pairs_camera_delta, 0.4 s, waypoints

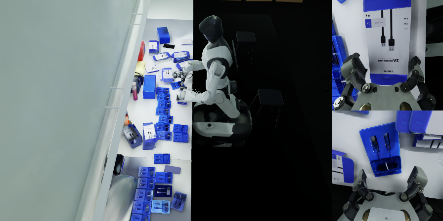R 163 -327 3161, -34 64 69, -14 -76 64, 120. L 179 -121 3013, 0 13 99, 98 18 -3, 119. Camera 2208, -1 -66 -75

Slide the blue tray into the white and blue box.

R: position x=-7 y=+10 z=+3 rotation rx=+0.1 ry=-4.9 rz=-6.0 | L: position x=+0 y=+0 z=+0 grip=-4
